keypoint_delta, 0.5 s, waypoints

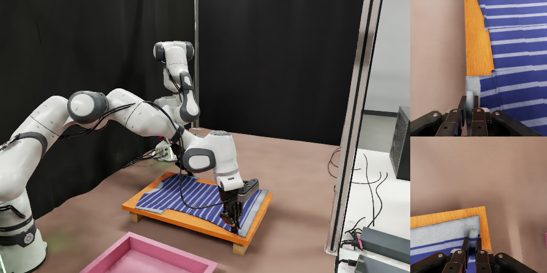R 108 662 933, 16 98 -12, -57 0 -82, 11. L -70 662 1382, 42 88 -24, -49 0 -87, 12. Camera 768, 0 32 95, 100 0 0

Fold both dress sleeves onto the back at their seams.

R501485520495496463509492482 L495481481511505533499500513
